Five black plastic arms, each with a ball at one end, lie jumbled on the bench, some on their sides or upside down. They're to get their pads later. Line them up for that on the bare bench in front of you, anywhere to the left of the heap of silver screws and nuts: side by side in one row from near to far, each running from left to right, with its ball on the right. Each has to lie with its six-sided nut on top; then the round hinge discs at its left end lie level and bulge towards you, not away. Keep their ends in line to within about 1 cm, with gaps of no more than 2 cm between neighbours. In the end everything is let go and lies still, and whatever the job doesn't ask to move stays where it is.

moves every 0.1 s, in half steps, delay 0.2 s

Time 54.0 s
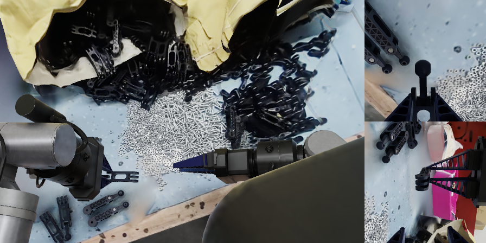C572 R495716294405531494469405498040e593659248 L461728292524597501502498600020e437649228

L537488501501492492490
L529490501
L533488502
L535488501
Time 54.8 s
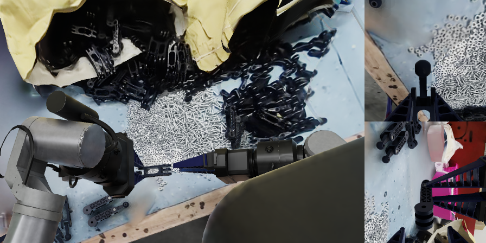C572 R495716294405531494469405498040e593659248 L479722293531595502493500600020e442651228

L513494500
L510496501
L512496502
L512494502
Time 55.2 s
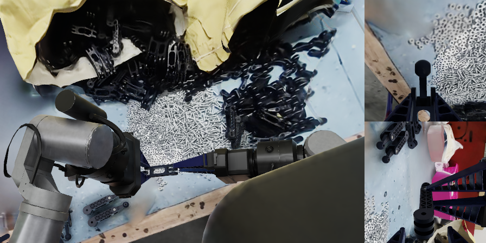C572 R495716294405531494469405498040e593659248 L481721293531595502494500600020e443652229

L508496501e490492505
Le488492505
L496500499
hold
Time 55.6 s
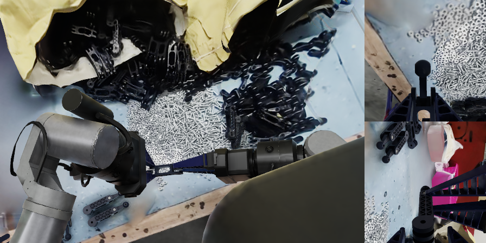C572 R495716294405531494469405498040e593659248 L483721293531595502494500600020e443651229

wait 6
R500500500457514497500
R500500500415528496500
R499500497405530495500
R499500497404530492500
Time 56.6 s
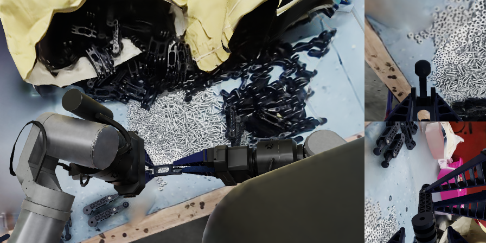C572 R495716295405531494469408523040e594658248 L483721293531595502494500600020e442651229

R496496499406530493500
R496496499405530495500
R496498499405530495500
R497500501406530493500
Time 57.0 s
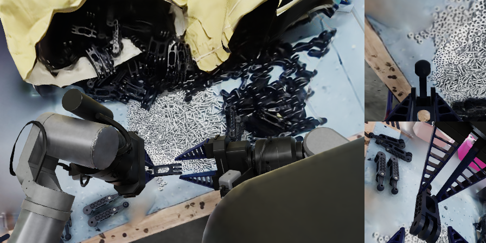C572 R495716294405531494479452585040e597657251 L483721293531595502494500600020e442651229

R498500499449516496470
R500500500492504499470
R500500500500500500482
R500500500500500500490
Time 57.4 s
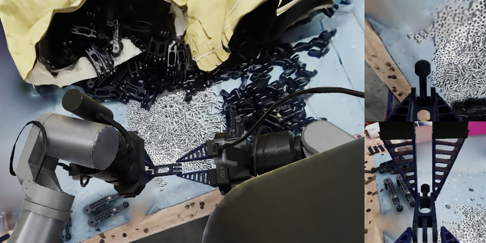C572 R495716294405531494494500600024e599656255 L483721293531595502494499600020e442651229

R500500500500500500490
R500500500500500500490
L500500500498500499516
L500500500498500499516
R500500500506498500490 L499500502500500500511
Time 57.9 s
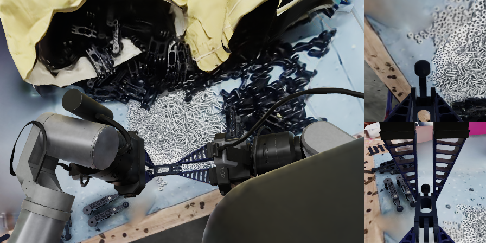C572 R495716294405531494494500600020e599656255 L483721293531595502494500600022e442651229

R500500500510496501490
R498500499547484503490 Le491494503
R500500500584474506490 Le491494503
R498498499592470507490 L496500501
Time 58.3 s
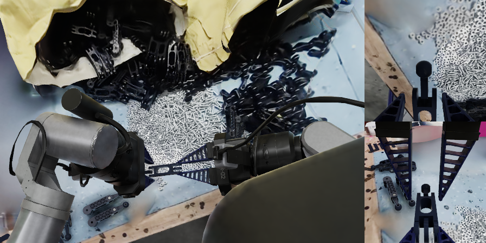C572 R495716294405531494490488599020e598656254 L483721293531595502494500600035e442651230

R500500500591470506490
R499498502590470508490
R502502501591472506490
R502502501591472506490
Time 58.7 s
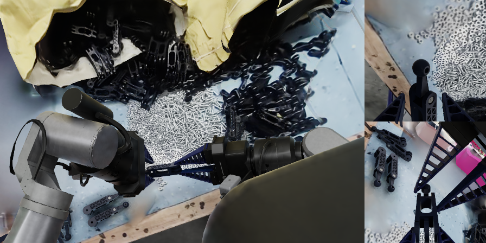C572 R495716294405531493472427563020e596657250 L483721294531595502494500600035e441650230

R503502499592470507490
R501500503549484503490 L503500499500500500490
R499500502508498502490 L506498500500500500490
L506498500500500500495
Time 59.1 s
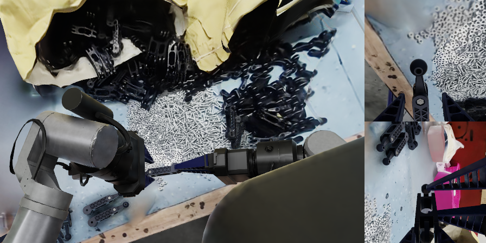C572 R495716294405531494469405500020e593658248 L483721293531595502494500600033e441650230

Re510496507 L504498501500500500479
Re510496507 L504498501500500500480
L504498501500500500491
L504498501500502500493
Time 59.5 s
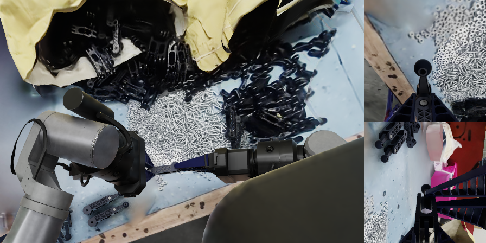C572 R495716294405530494470405498020e593658249 L483721293531595502493500600013e441650230

L504498501503502499493
L504498501503500499493
R501500498500500500521 L504498501
R500500500500502500521 L504498501
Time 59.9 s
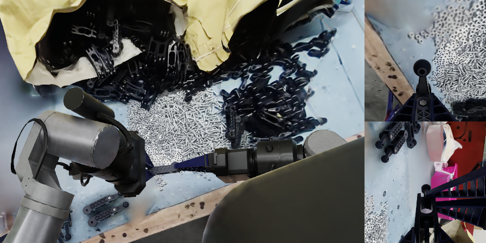C572 R495716294405530494470405498020e593658249 L483721293530595502494500600013e441650230

R499500502500500500514
hold
hold
hold
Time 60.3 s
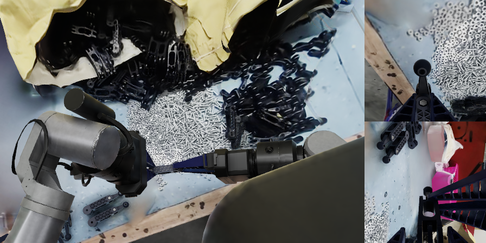C572 R495716294405531494469405498039e594658249 L484720294531595502494500600013e441650230

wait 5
L487504500
L475508498
L449518494497500501490
L435524492499502504490
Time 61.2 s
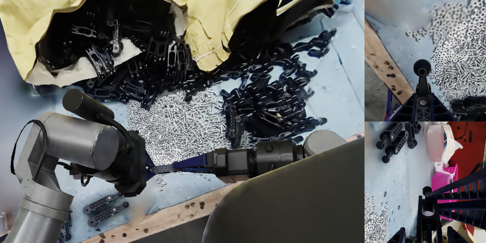C572 R495716294405531494470405498039e594658249 L483721294531595503494499600013e441650230

L445520495
L451524490500508513490
L443534488502518521490
L461524492501512515490
